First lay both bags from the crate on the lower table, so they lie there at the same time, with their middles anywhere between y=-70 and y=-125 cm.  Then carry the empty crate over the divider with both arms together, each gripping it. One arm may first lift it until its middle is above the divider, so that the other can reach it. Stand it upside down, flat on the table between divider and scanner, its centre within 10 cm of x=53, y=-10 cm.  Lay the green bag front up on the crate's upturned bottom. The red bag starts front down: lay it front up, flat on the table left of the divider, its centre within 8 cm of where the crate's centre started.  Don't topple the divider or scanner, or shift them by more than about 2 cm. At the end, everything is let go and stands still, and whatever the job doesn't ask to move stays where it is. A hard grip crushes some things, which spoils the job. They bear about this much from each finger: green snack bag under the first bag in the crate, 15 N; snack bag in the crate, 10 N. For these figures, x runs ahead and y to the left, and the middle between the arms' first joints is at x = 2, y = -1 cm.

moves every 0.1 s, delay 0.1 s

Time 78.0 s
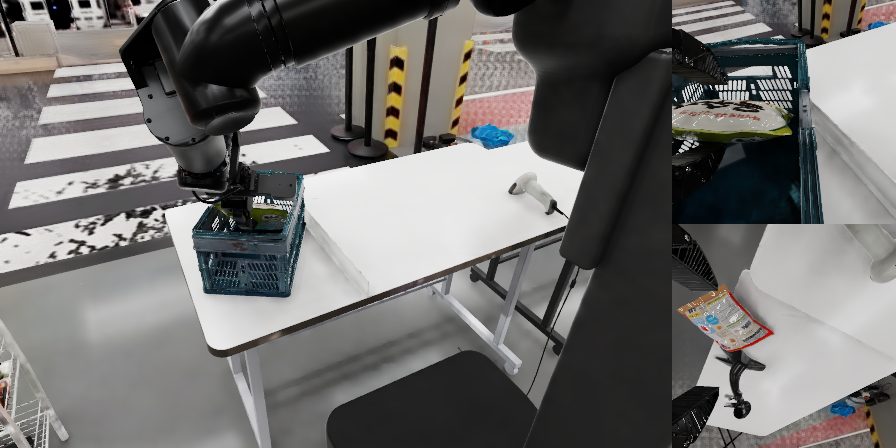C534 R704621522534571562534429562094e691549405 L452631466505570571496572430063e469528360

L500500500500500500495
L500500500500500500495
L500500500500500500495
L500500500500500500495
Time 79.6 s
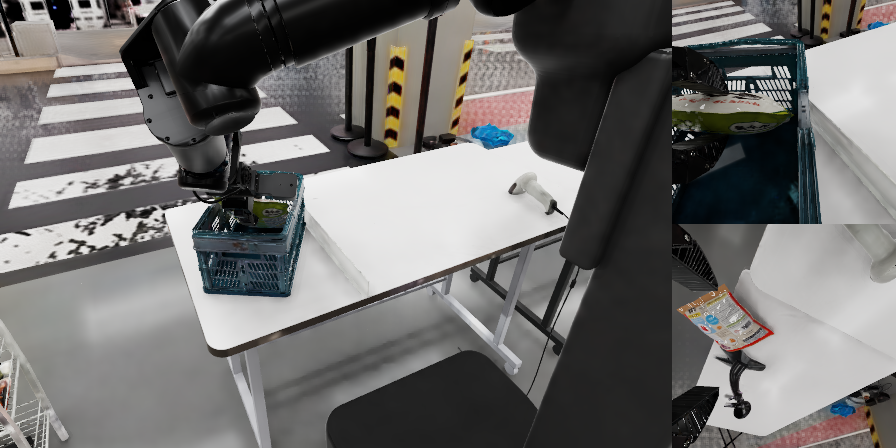C534 R704621522534571562534429562094e691549405 L452632466505570571495572430044e469528360

L500500500500500500495
L500500500500500500508
hold
hold
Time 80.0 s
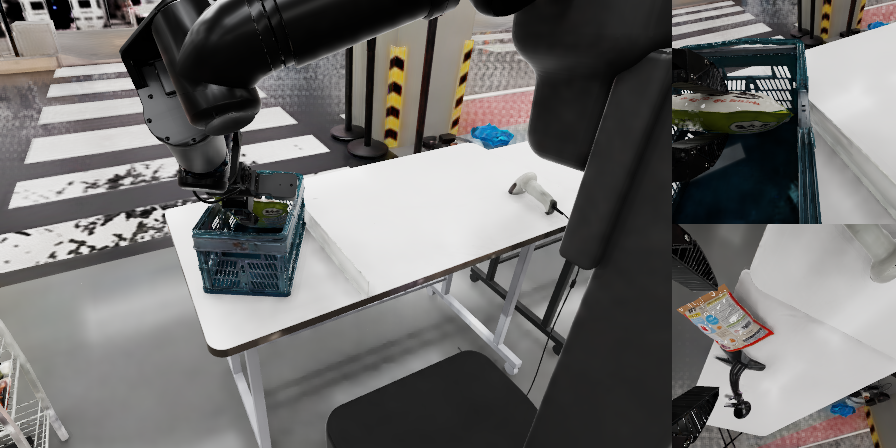C534 R704621522534571562534429562094e691548405 L452632466505570571495572430043e469528360

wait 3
R492499502502497500494 L500500500500500500504
R485498503503493500494 L500499499
R473497505505488501488 L500499499
R466496506506484501488 L500498498
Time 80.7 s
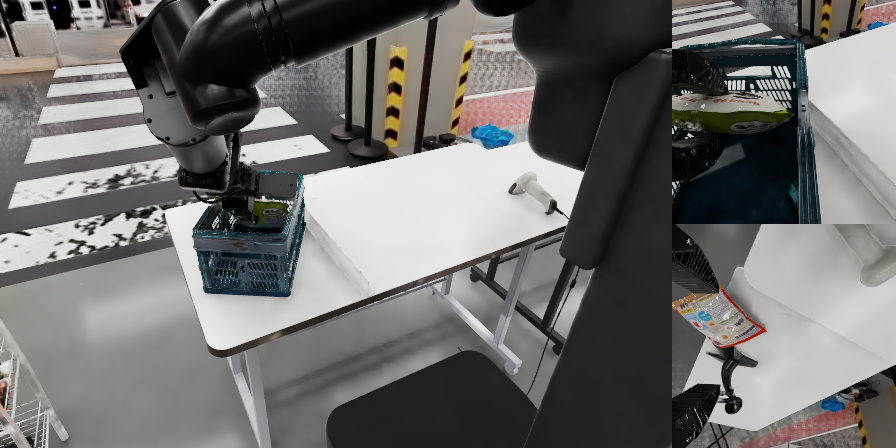C534 R698620524527568568528426562088e691547403 L453631466505570571495572430042e469527360

R464496505507483501488 L499496495
R465496505507483500488 L498494493
R465497505506483500488 L497489489
R465497505506483500488 L498485486
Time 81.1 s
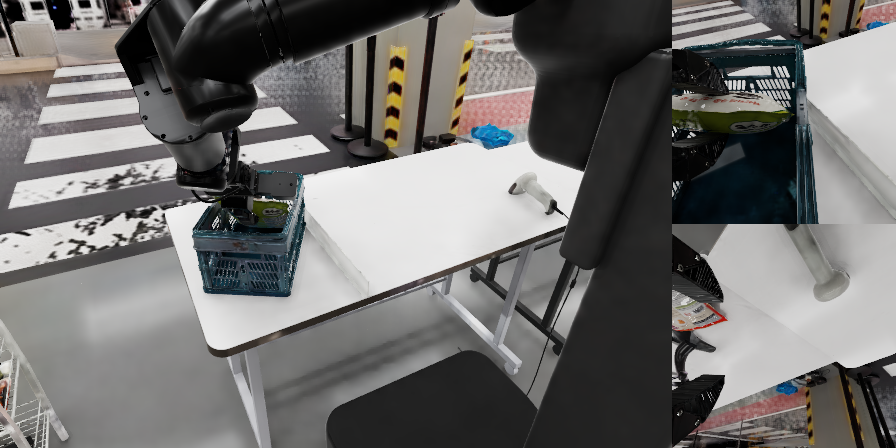C534 R681617527506559581512420558071e694543401 L453629462505570571495571430042e468524357

R466496506507483500488 L497484485
R465497505507482500489 L498484486
R465497505506482500492 L499484486
R465497505506483500500 L498484486
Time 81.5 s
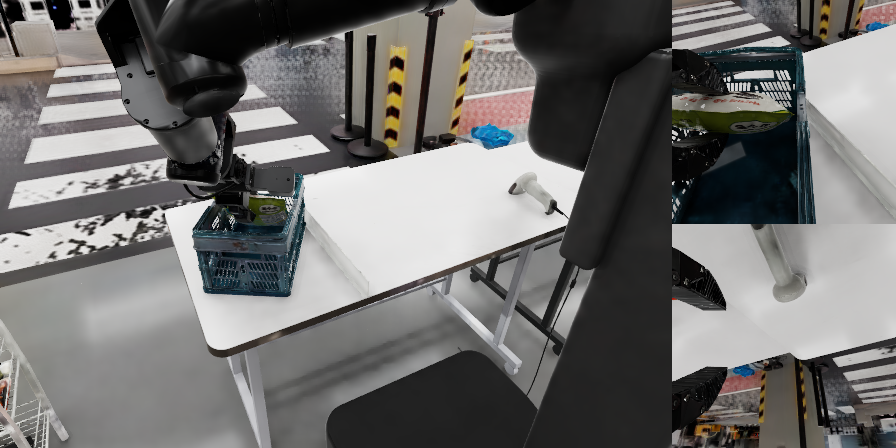C534 R668615530487552585500415552059e697540403 L452623457505570571495571430042e468519352

R465496506507483500500 L499481486503500499500
R465497506507483500500 L498478486506500499500
R465496507506483500500 L498473484512500499500
R464496506506483501500 L499469484517500499500
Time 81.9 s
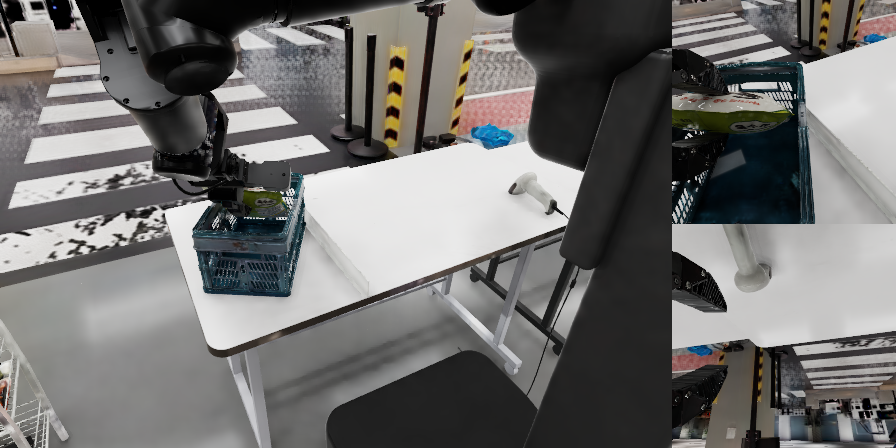C534 R652613532463542583487409540058e701538412 L451611451505558581496581442042e468511345

R464494504506482501500 L500471482517500499500
R465495501505482501500 L500471483517500498500
R465493498504482501500 L500470483517500498500
R465493494503482501500 L499471483516500499500
